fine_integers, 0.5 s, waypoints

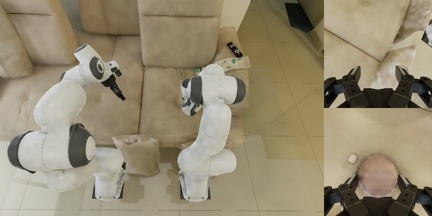R 483 -271 -9, 9 -22 -97, -91 -42 1, 72. L 374 179 296, -15 -40 -90, -83 -45 34, 64. Camera -184 -37 1194, 47 -1 -88, 0 -100 2
48255,-27061,-937,25250,-16026,2967,7231,37441,17887,29615,23536,-13286,879,6407

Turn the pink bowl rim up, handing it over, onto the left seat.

47971,-27160,-874,25251,-16028,2969,3227,37428,17867,29620,23531,-13285,879,6402
